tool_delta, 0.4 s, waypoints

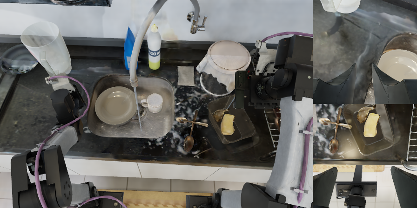R 285 543 297, 2 88 47, 100 -1 -2, 87. L -332 738 441, -29 34 89, 94 -7 34, 25. Camera 849, 1 88 48, 100 -1 0

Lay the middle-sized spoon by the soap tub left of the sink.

R500500500 L410599394520465465499
